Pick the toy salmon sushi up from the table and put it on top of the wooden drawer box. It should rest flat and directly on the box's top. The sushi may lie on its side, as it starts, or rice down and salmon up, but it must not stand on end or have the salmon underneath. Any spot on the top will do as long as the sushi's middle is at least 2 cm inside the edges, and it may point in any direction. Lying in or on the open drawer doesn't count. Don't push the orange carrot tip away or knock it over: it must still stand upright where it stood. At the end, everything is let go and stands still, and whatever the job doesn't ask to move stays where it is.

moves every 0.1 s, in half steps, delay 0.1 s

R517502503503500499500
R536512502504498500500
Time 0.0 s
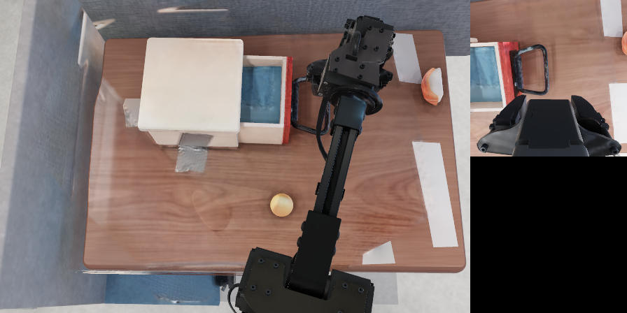C575 R526655310499600507400498509051

R554518503507496500500
R568518507512498500500
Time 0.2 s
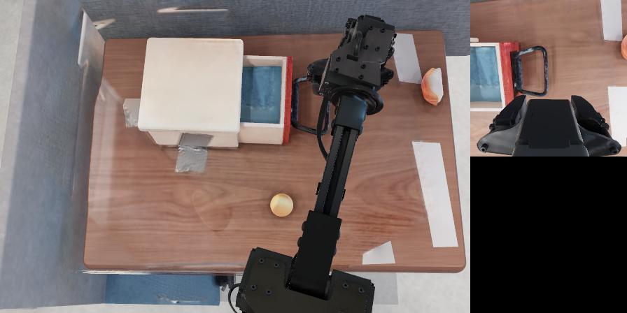C575 R527655311499600509400498506051

R580528502512500500500
R578530501512500500500
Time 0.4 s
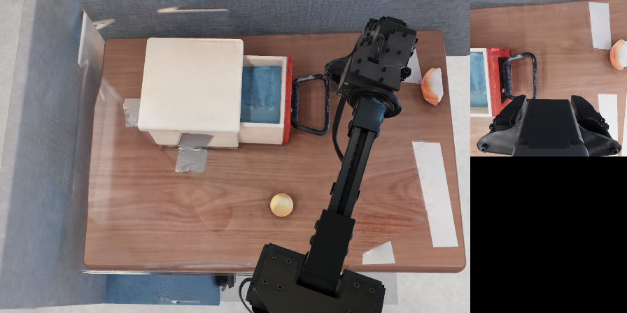C575 R535656313499599516400499504051

R573534501512500500500
R573536501512500500500
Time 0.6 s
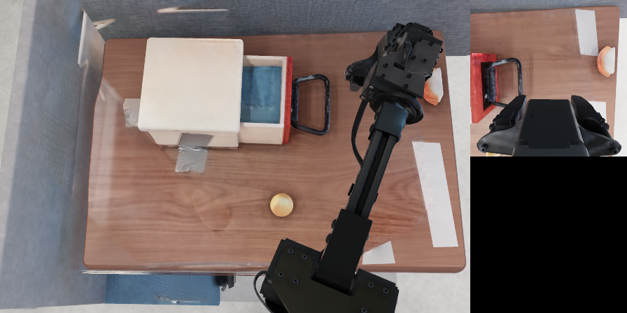C575 R542658314500598521400499502051

R572538503512500500500
R570542503509500501500
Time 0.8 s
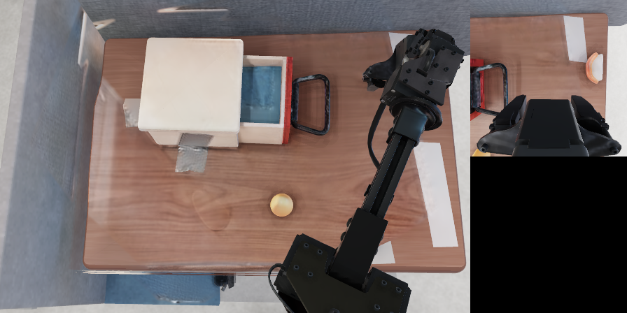C575 R548661315500597526400499501051

R562544501509498501500
R557542501509500501500
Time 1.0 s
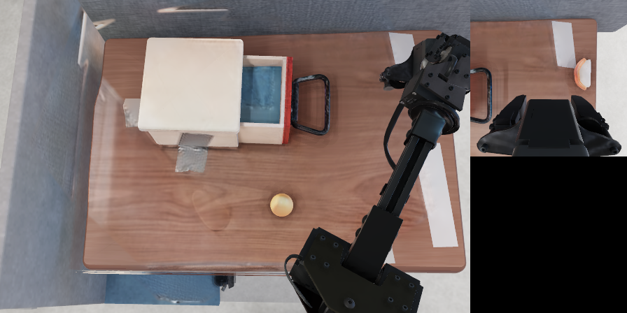C575 R552663316499596529400499500051

R547540499506500501500
R540540498504500500500
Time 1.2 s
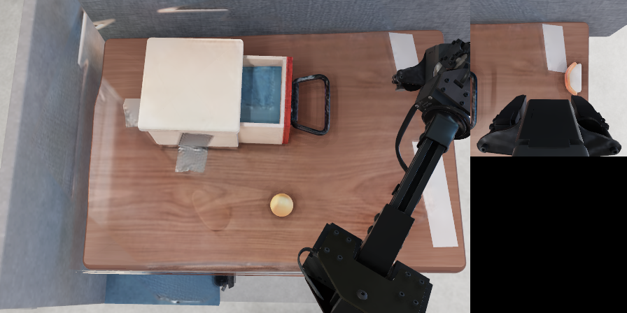C575 R557667317499594533400499499051

R531534499504500500500
R528530500504500500500
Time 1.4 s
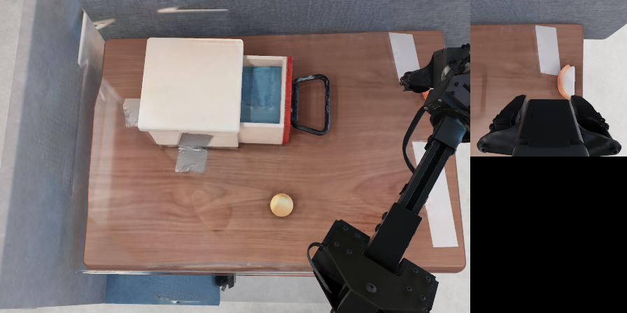C575 R560669318499594535400500499051

R522528499
R520528498502500501500
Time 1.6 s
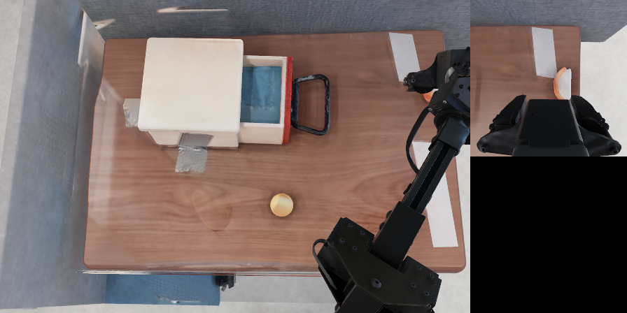C575 R561671318499593536400500499051

R518526497
R515524497502500501500
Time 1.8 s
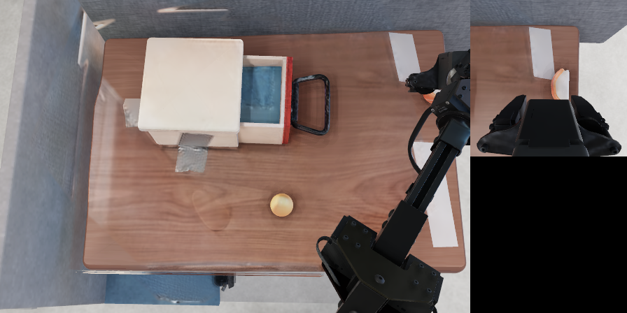C575 R562672319499593537400500498051

R515522497503500499500
R513522498503502499500
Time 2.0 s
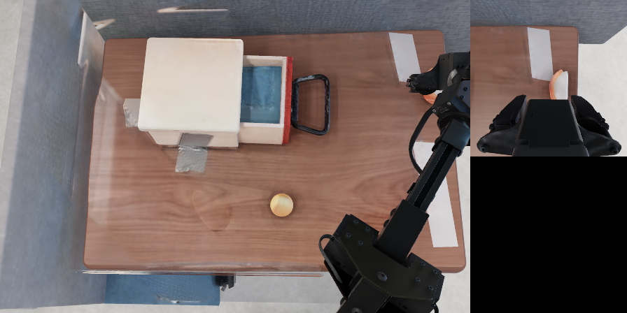C575 R563673319499592538400500497051

R512522500503502499500
R508524498
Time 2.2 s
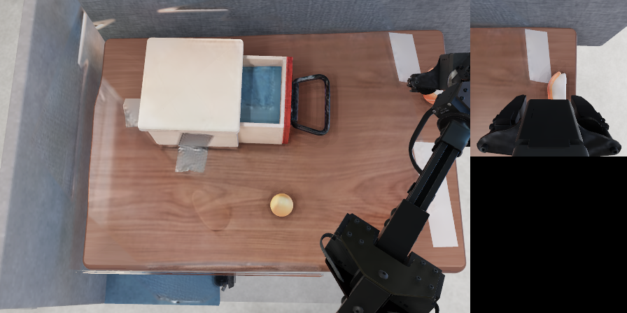C575 R563674320500592540400501498051

R508520493
R507514492
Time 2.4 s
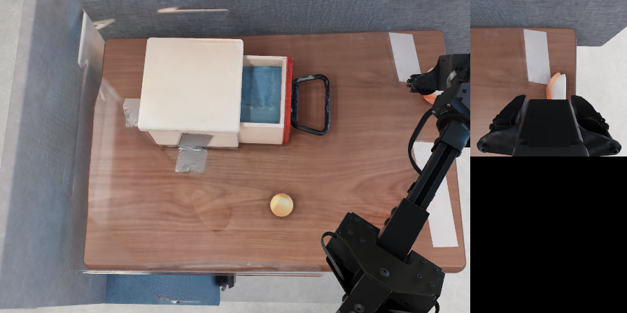C575 R563675320500592540400500498051

R508512493
R508510493
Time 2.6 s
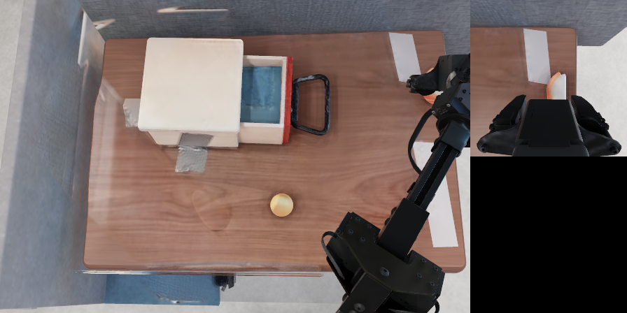C575 R563675320500592540400500498051

R508512493
R508510493
R507506495
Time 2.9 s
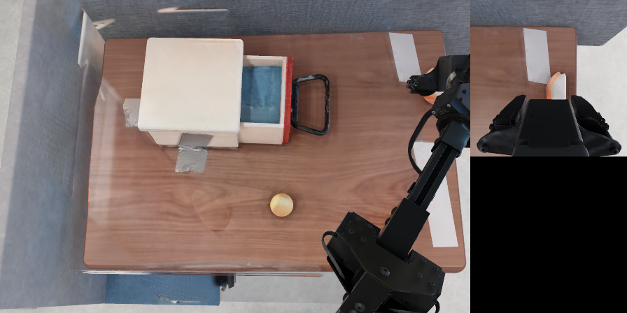C575 R564676320500592540400500498051

R505504496
R501504498
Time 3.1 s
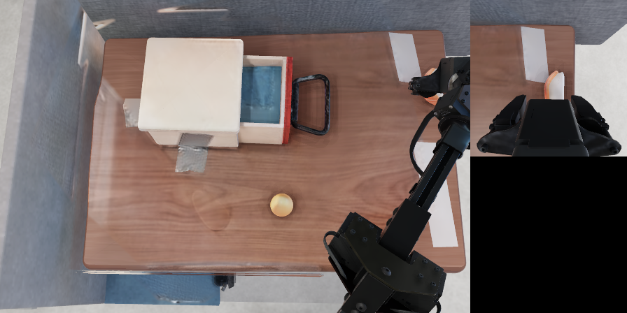C575 R564676320500592540400500498051

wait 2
R505514503
R511526504
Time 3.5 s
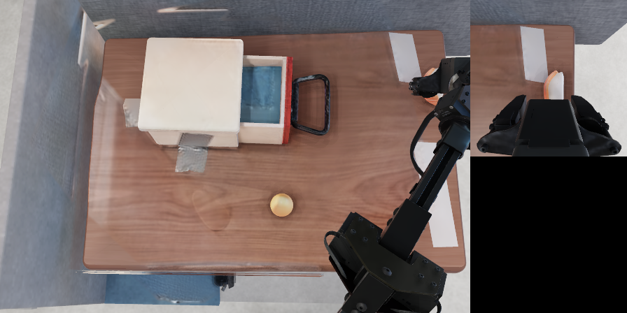C575 R564677320500592540400500498051

R509528508
R507524508
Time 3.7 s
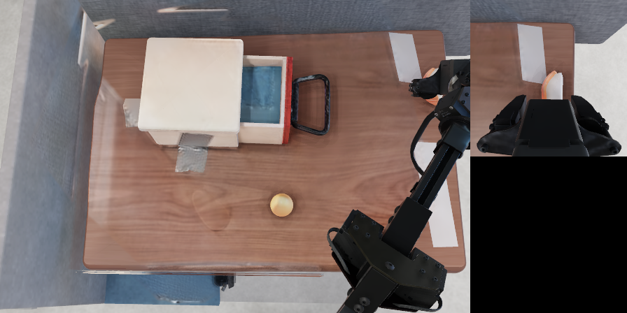C575 R565680320499592539400500498051

R501518510
R498516511
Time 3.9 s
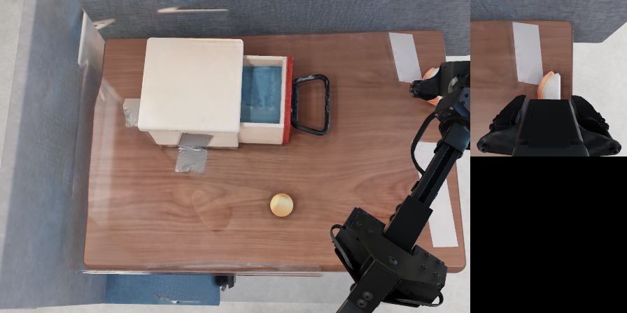C575 R566683321500592539400500498051

R498514508
R497510510
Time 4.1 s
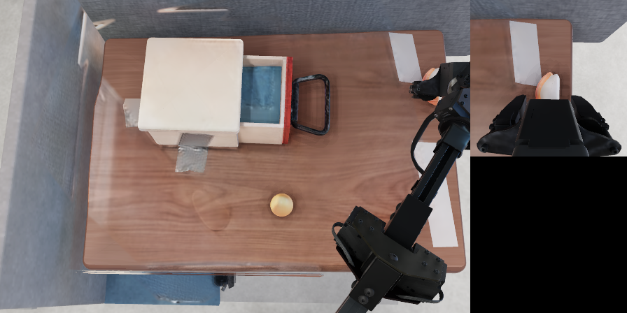C575 R567684321500592539400500499051

R497510510
R497512510
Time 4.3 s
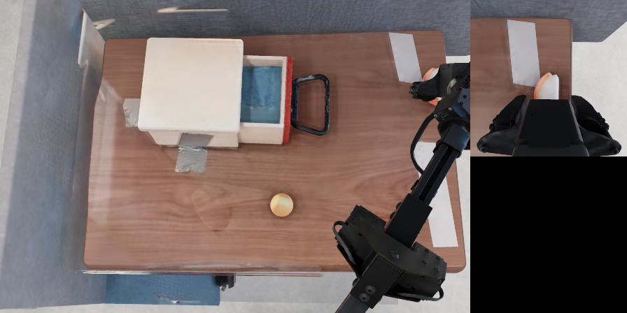C575 R567685322500592539400500499051

R497510510
R494512510
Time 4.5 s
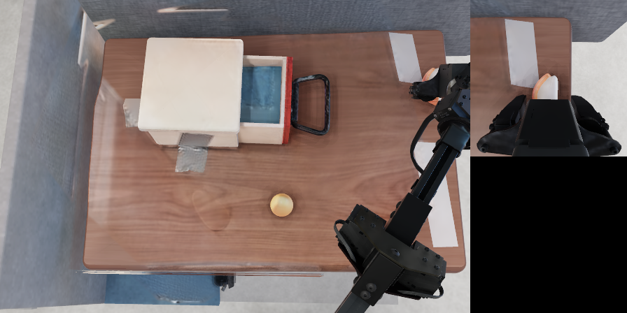C575 R567687322500592539400500499051

R493508508502500501460
R494502506502500501460
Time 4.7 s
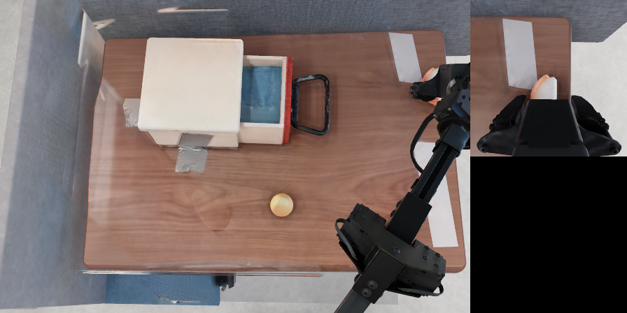C575 R568687323500592540400500499036

R494498503500500500464
R494498503500500500473
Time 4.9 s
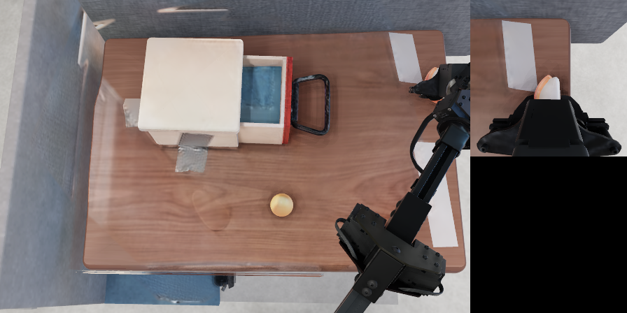C575 R568687323500591540400500499028

R494500503500500500473
R496496502500500500473
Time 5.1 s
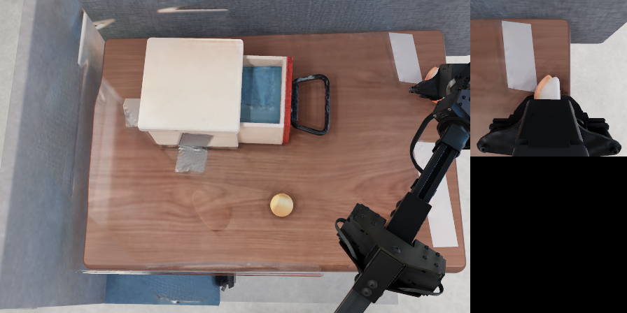C575 R568687323500591541400500500027

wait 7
R495482497
R489466496
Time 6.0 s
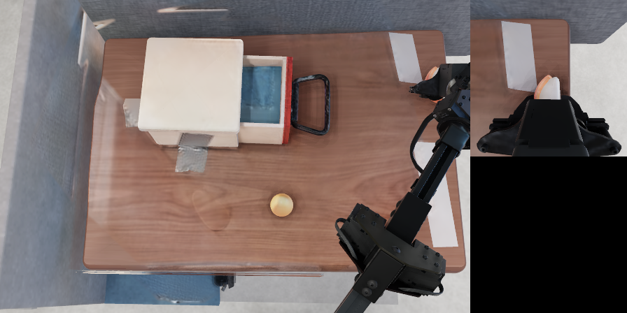C575 R568687323500591541400500500027

R470444492
R449428489
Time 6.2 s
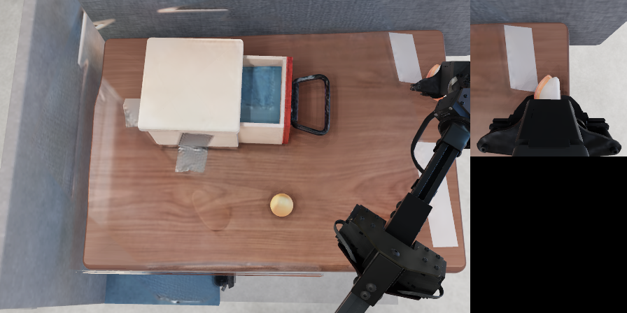C575 R567684322500591541400500501027

R423422493
R409422498502494497490
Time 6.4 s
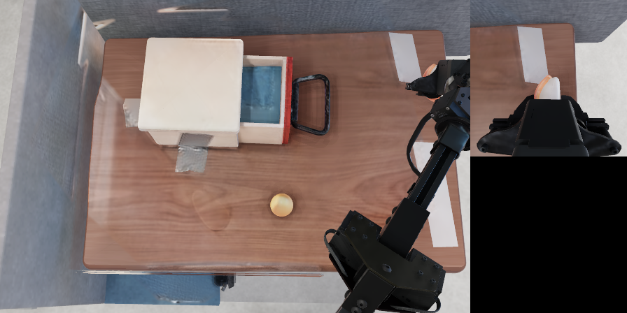C575 R562677320500592540400499503027

R412438500502494497490
R425450498
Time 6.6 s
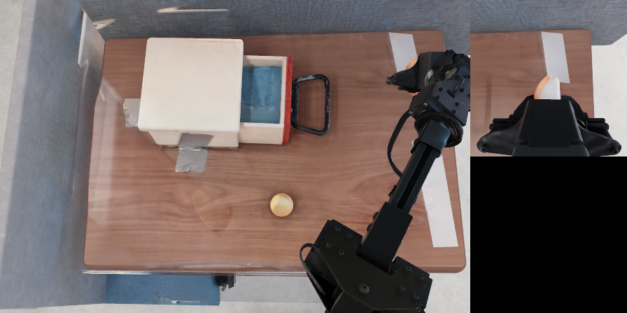C575 R553670320500591540400499502027

R429462496
R432464498
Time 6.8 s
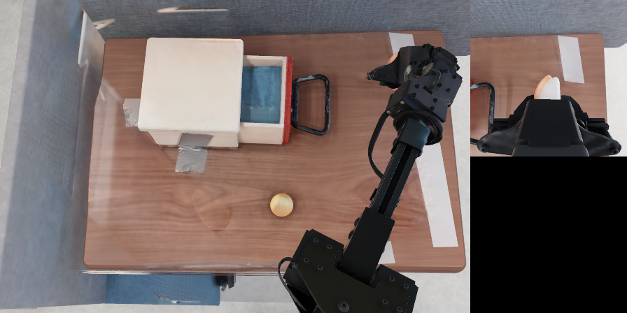C575 R546666319500591541400499502027

R427466499
R425468498
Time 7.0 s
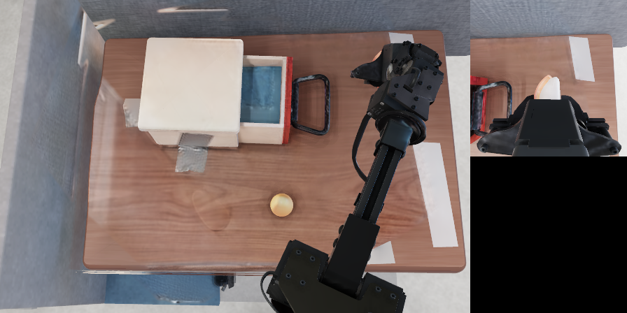C575 R538662319500591541400499502027

R423468497
R423470497
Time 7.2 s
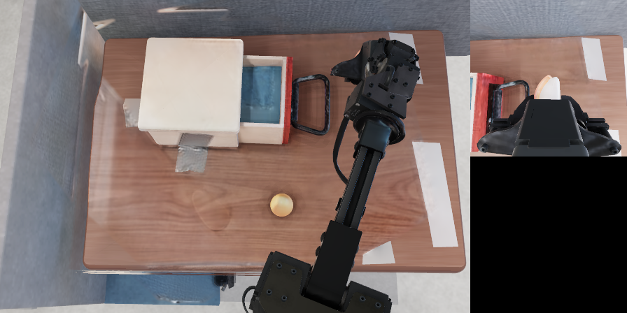C575 R531659318500592540400499502027

R423474497
R423476497
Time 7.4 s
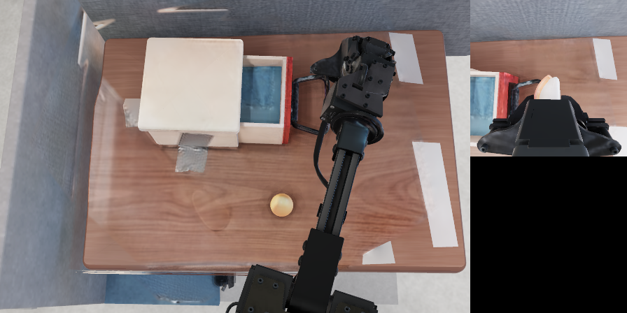C575 R526657318500591540400499502027

R421480496
R420484498
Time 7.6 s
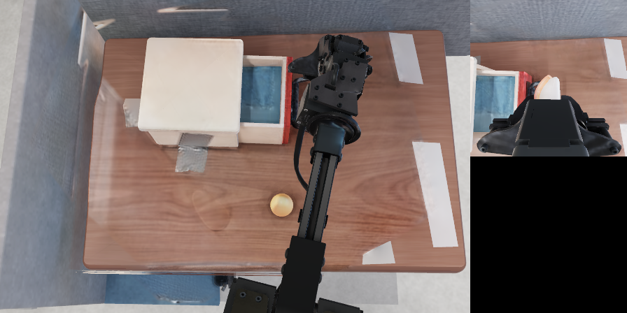C575 R519655318500591540400499502027

R419486497
R420490495
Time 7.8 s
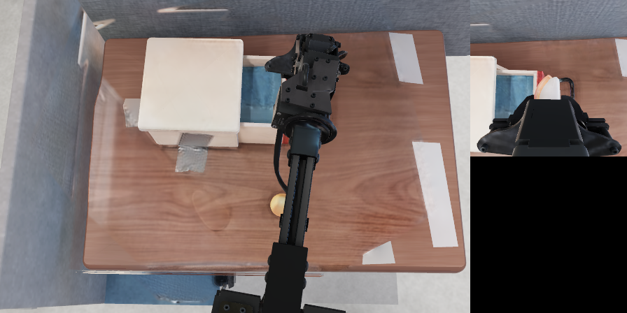C575 R512654317500592540400499502027

R418492494
R420496495
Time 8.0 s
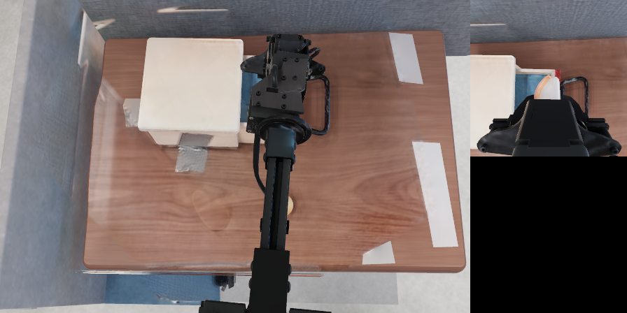C575 R503653317500591540400499503027

R424504495
R427506495501494498490
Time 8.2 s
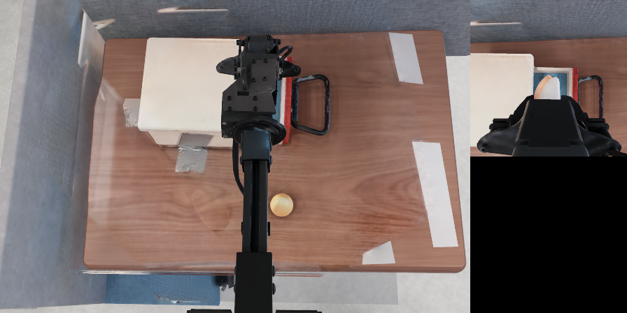C575 R495653316500591540400499502027

R439512495
R447514495
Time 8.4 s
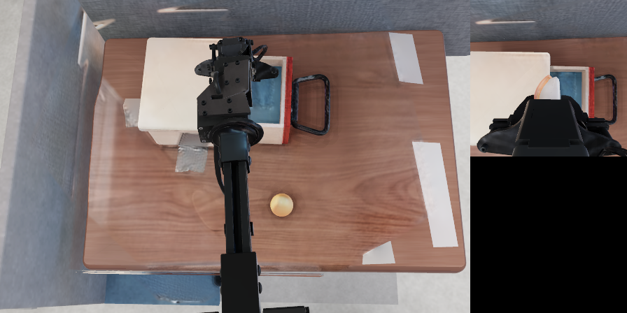C575 R489654316500591541400499502027

R458518497
R467518497
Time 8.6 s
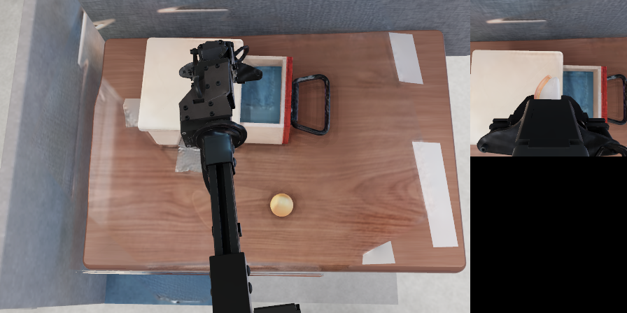C575 R486654316500591542400499502027

R474520497
R480524498
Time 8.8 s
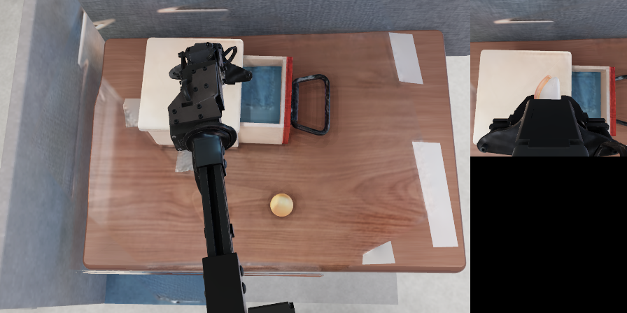C575 R483655316499591543400499501027

R486522496
R486520496
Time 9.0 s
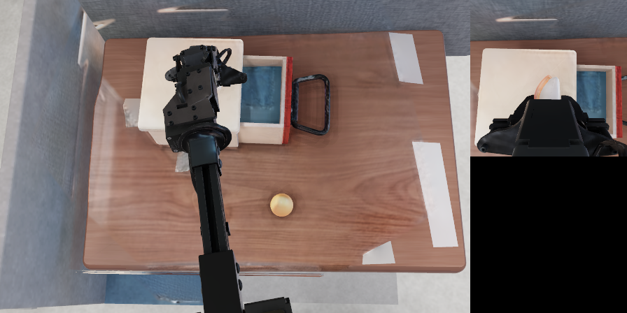C575 R482657316499591542400499501027

R490520497
R492520498
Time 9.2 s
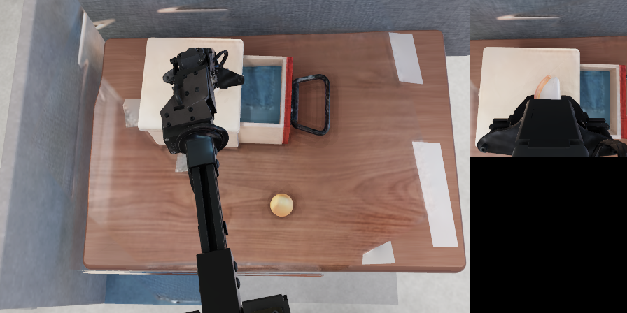C575 R481658316499591542400499501027

R495522497
R494522499
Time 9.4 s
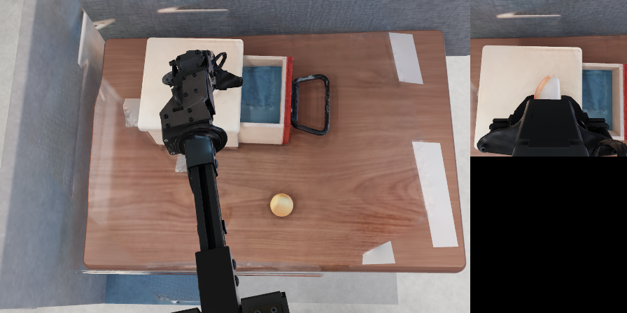C575 R481659316499591542400499501027

R495516497
R498510496
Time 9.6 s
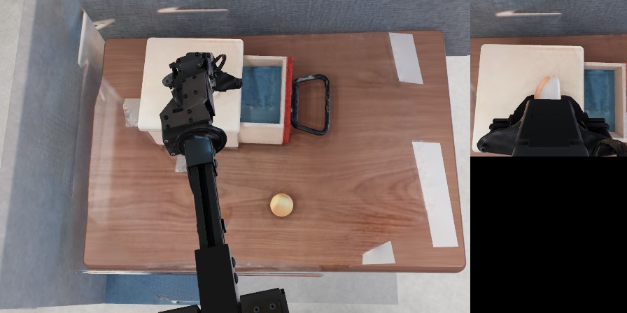C575 R481661316499591542400499501027

R497506498
R497506498
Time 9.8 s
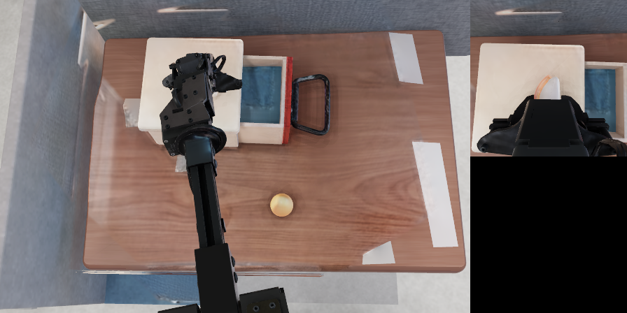C575 R481661316500591542400499501027

R497506498
R497506498
R497504498
R498504499
